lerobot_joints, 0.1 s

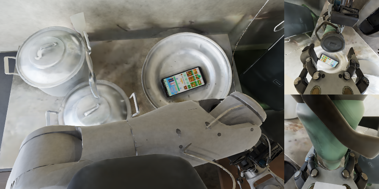R joints -155 -65 134 -134 -73 -27 -22, 270 -329 120, 89 43 -13, 45 -82 36, 90. L joints 123 111 -165 -70 -7 -47 -34, 256 -278 258, 5 -38 -92, -61 72 -33, 98. Camera 190 -16 837, 32 -2 -95, -7 -100 0
{"right_j1.pos": -155.0, "right_j2.pos": -65.1, "right_j3.pos": 134.3, "right_j4.pos": -134.4, "right_j5.pos": -73.0, "right_j6.pos": -27.2, "right_j7.pos": -22.4, "right_grip.pos": 75, "left_j1.pos": 123.4, "left_j2.pos": 111.2, "left_j3.pos": -165.4, "left_j4.pos": -70.3, "left_j5.pos": -6.9, "left_j6.pos": -47.5, "left_j7.pos": -34.3, "left_grip.pos": 82}

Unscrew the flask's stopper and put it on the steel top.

{"right_j1.pos": -155.0, "right_j2.pos": -65.1, "right_j3.pos": 134.3, "right_j4.pos": -134.4, "right_j5.pos": -72.9, "right_j6.pos": -27.2, "right_j7.pos": -22.4, "right_grip.pos": 40, "left_j1.pos": 125.4, "left_j2.pos": 113.1, "left_j3.pos": -164.5, "left_j4.pos": -68.7, "left_j5.pos": -5.2, "left_j6.pos": -47.5, "left_j7.pos": -33.2, "left_grip.pos": 81}
